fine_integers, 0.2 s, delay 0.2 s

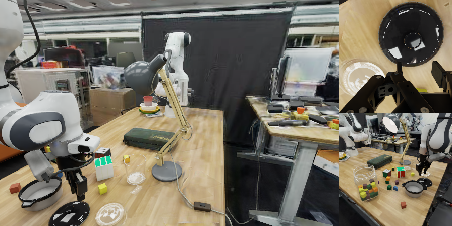R 391 7 65, 0 0 -100, 24 97 0, 48. Camera 144 -467 493, 84 46 -30, 48 -88 2
39052,705,6519,3759,31183,-57,4822

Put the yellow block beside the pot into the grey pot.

45696,723,6446,5805,30915,-26,4799
